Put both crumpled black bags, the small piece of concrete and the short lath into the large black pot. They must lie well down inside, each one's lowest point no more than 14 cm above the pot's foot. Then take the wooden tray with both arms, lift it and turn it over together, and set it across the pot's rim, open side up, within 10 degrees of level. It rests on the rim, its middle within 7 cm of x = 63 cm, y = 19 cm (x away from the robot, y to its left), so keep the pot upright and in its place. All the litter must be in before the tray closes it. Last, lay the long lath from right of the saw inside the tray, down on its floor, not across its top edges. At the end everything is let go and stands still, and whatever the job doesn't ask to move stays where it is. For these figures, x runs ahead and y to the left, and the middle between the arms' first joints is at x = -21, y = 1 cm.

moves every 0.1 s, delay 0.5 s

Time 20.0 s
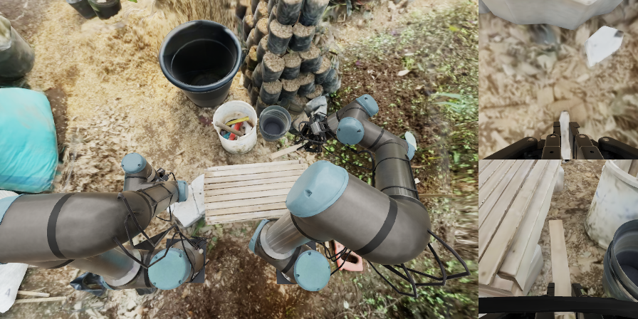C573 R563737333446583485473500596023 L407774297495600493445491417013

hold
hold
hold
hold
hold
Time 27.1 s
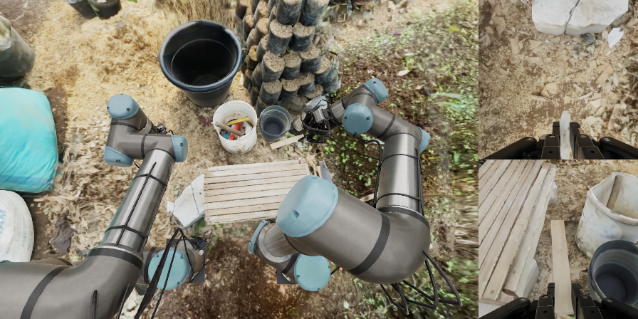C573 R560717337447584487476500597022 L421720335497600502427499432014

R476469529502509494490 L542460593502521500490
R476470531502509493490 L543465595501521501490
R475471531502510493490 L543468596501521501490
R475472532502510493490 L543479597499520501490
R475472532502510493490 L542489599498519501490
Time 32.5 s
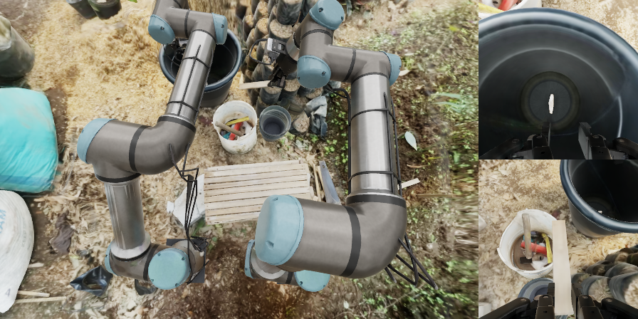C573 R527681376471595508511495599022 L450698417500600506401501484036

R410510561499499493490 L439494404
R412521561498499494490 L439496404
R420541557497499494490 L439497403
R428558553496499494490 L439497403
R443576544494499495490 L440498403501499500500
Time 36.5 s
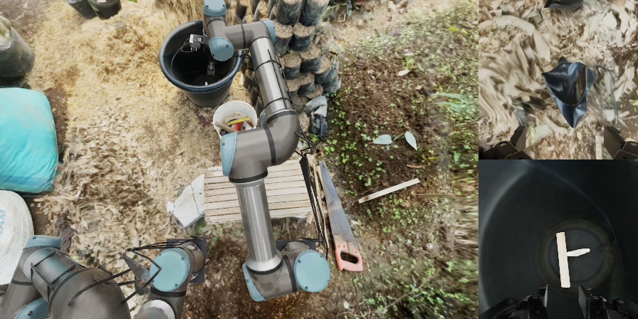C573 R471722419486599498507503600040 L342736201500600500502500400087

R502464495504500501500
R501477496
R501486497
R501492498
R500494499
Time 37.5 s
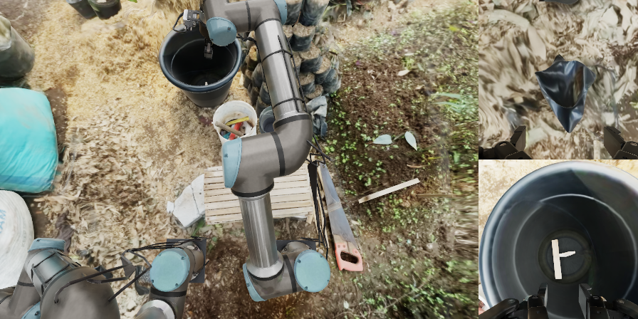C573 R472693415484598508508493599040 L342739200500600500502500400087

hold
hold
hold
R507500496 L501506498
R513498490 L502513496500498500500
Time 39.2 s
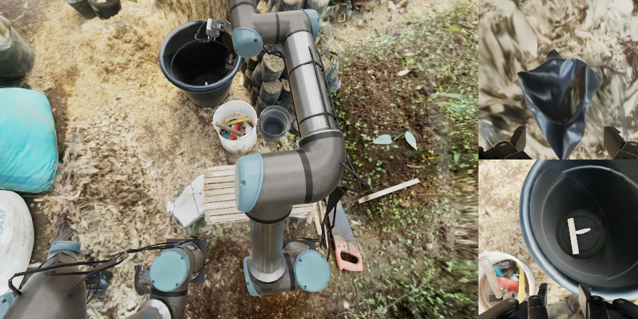C573 R497689395485599503514499599040 L344759196500600500506500400087

R573519432464532499491 L501506500500500500460
R572519433463533499492 L501502500
R571519434463533500491 L501500500500500499460
R571520434463533500493 L501499500500500499460
R570521435463533500492 L501498500500500499460
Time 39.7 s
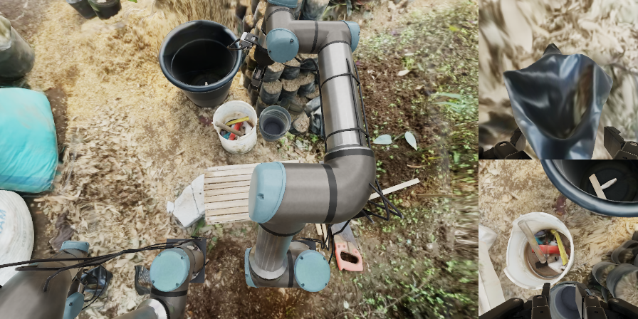C573 R522693373483596479540526588031 L344768196500600500506500400087

R570520435463533500493 L501497500500500500460
R570520436463533499492 L500491500
R570520436463533499493 L499485500
R570520436463533499491 L499473501
R570520436463533499492 L499463501
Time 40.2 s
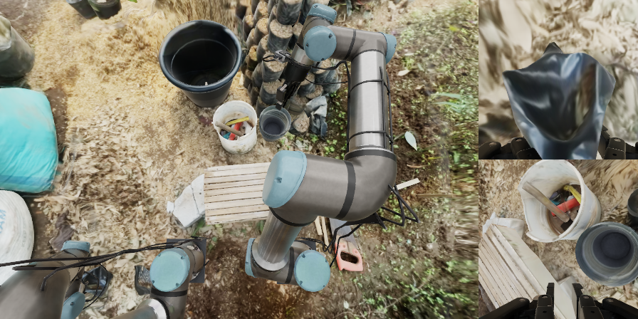C573 R542698355473585454563551558022 L344768196500600500506500400068

R569520436463533500491 L498450504
R569521436463533500492 L497441507
R562529431464532500490 L497440509
R555538427465531500492 L496442510
R534551426470526500494 L497451509
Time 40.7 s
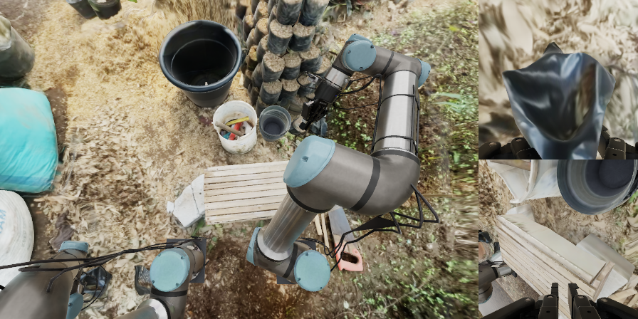C573 R565704335453562437576564507013 L344764196500600500506500400068

R516562427476521500495 L497460508
R497564436484514500500 L498473506
R484563445490509500500 L498483504
R480553457494505500500 L499490502
R480543467497503500500 L499495501
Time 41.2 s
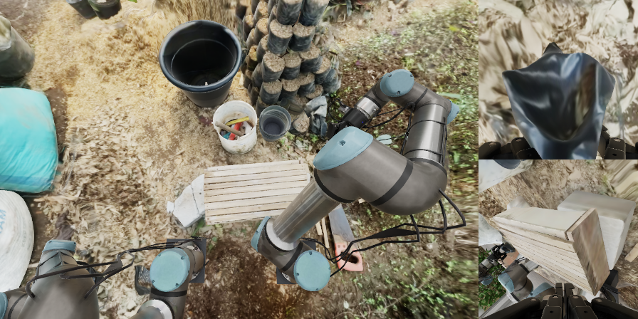C573 R584713315432539438571557459002 L343747198500600500506500400068

R486529478 L499497501
R491518487
R495509493
R498504497
R499502499
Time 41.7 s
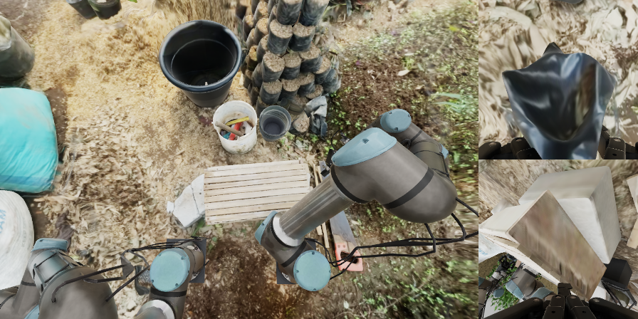C573 R582730298425531442565550443000 L343741200500600500506500400068

hold
hold
hold
R501498501
R501498501
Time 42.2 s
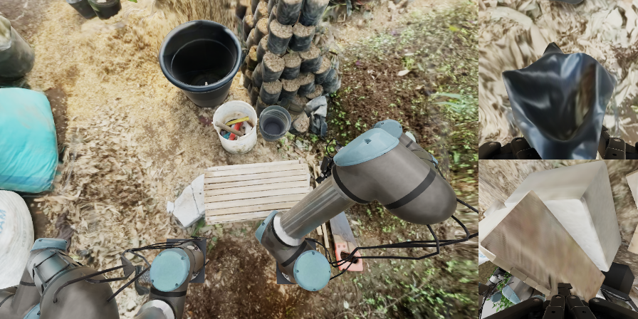C573 R580735294424531443564550442000 L343740200500600500506500400068

hold
hold
hold
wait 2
L500493505
L499486510
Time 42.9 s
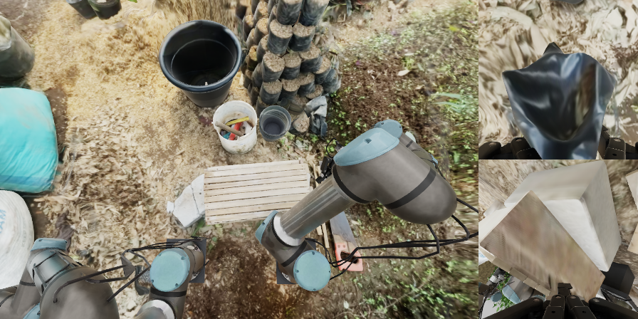C573 R580735295424531442564550442000 L343740200500600500506500400068

L497471521
L495457531
L497443547
L500433560
L507430573
L514430582
L524436589
L531443594
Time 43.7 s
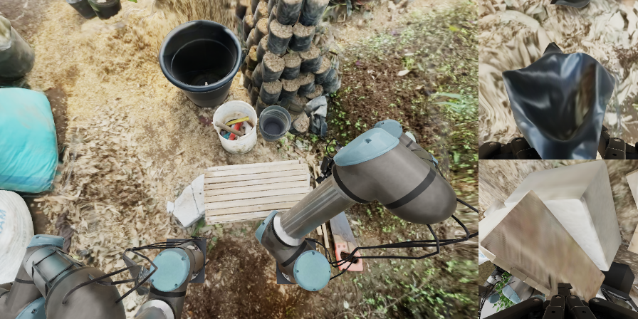C573 R580735295424531442564550442000 L342735204500600500506500400068

L538450597
L543455599
L546459599
L547461600
L549463600
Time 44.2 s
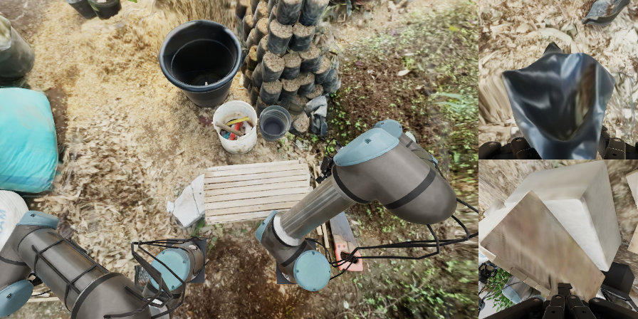C573 R580735294424531442564550442000 L345714229500600500506500400068

L550465600
L551467600
L552468601
L553471601
L553473601501501500490
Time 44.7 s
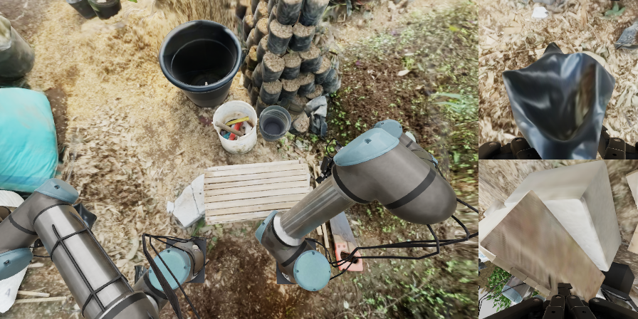C573 R580735294424531442564550442000 L358701258500600500506500400068

L554475601
L555477601502502500490
L557479601
L558480601502502500490
L559483601502502500490
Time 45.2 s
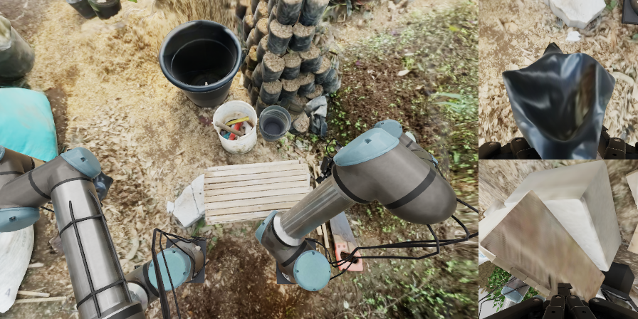C573 R580735294424531442564550442000 L372692289500600500506500400068

L560484601502502500490
L560487601502503500490
L561489601502503500490
L561491600503503500490
L562493600503503500490
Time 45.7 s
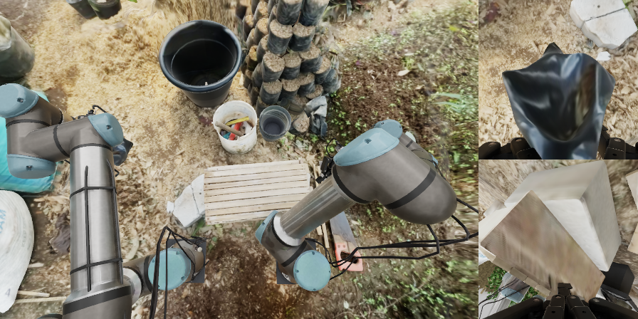C573 R580735295424531442564550442000 L388685319500600502504502400068

L563495600503503500490
L563496600503504500490
L564497600503504500490
L564497599503504500490
L564498599503504500490
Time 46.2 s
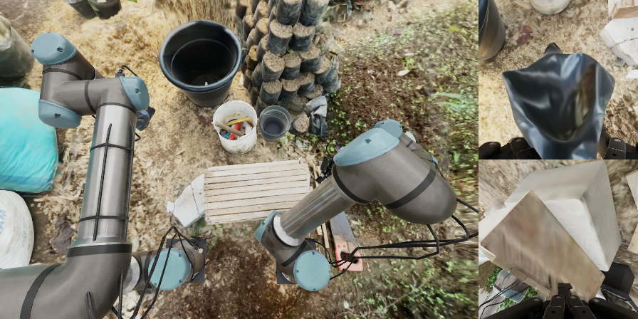C573 R580735295424531442564550442000 L406682349500600504501504400068

L564498599503503500490
L563503599503503500490
L562509598502503500490
L557528591499503500490
L552545585497503500490
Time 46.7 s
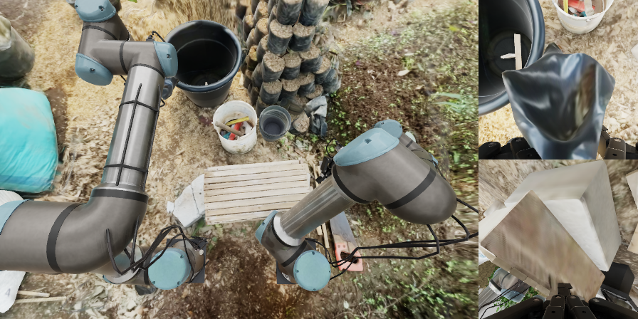C573 R580735295424531442564550442000 L424681379500600508497508400068

L541568568494502500490
L531586554491502500490
L521600538489501500490
L513609526488501500490
L507613518487500500490
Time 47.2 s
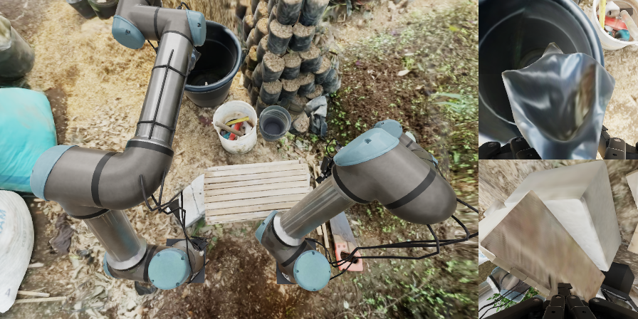C573 R580735295424531442564550442000 L442684408500600509494509401068

L504615513487500500490
L502614510488500500490
L501613508488500500490
L500603506490500500490
L500593504491500500490
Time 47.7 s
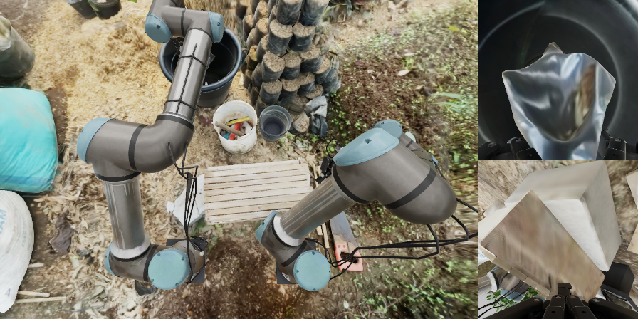C573 R580735295424531442564550442000 L450711422500600499493499400068

L500574503493500500490
L500559502495500500490
L500544502497500500490
L500534502
L500523501499500500520
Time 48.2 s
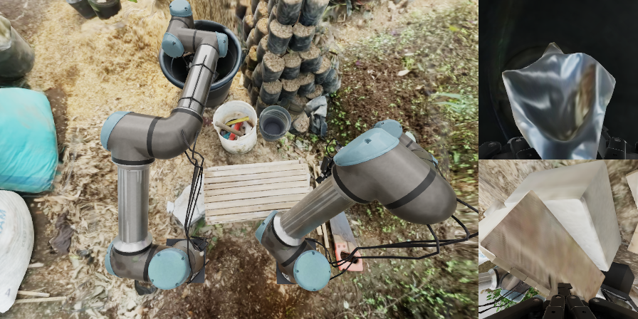C573 R580735295424531442564550442000 L450744425500599487493487401068

L500516501499500500520
L500509501500500500520
L500505501500500500520
L500503500500500500519
L500502500500500500505
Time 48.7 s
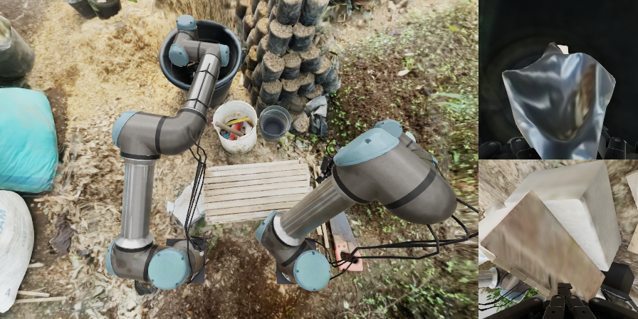C573 R580735295424531442564550442000 L450759425500598483493483402068

hold
hold
hold
hold
hold
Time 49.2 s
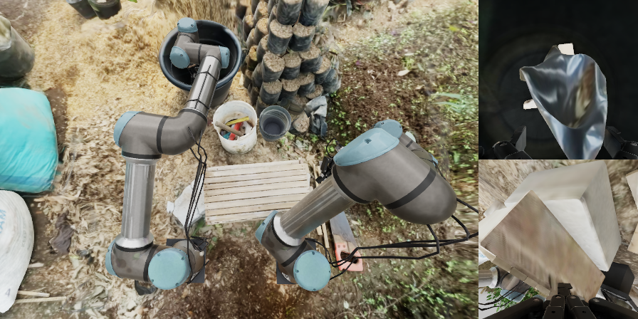C573 R580735295424531442564550442000 L450761425500598483493483402087

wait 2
L500490499
L500481499501500500500
L499463498503500500500
L500445498505500500500
L500424496507500500500
L500409495508500500500
L501396493510500500500
L501389490511500500500
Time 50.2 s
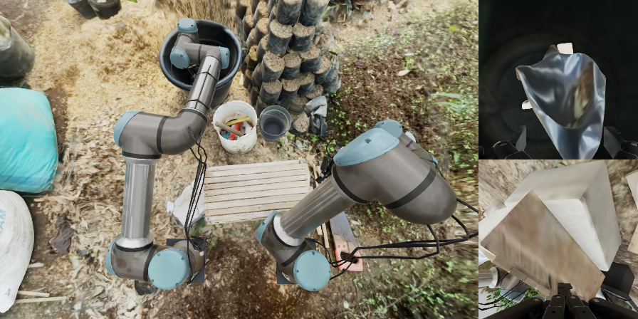C573 R580735295424531442564550442000 L450760425500598483493483402087

L502385488512500500500
L502383486514500500500
L499385480514500500500
L495386474514500500500
L483402457513500500500
